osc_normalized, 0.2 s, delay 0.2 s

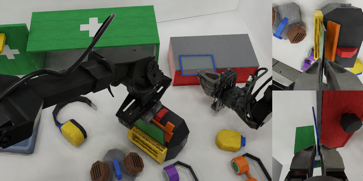R 425 -178 95, 84 53 -12, -16 2 -99, 4. L 233 5 184, -7 -9 -99, 71 -70 1, 3. Camera -104 59 826, 55 -4 -83, -7 -100 0

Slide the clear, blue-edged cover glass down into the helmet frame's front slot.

[0.000, 0.000, 0.000, 0.000, 0.000, 0.000, 1.00, 0.010, 0.013, -0.014, -0.005, -0.012, 0.004, 1.00]
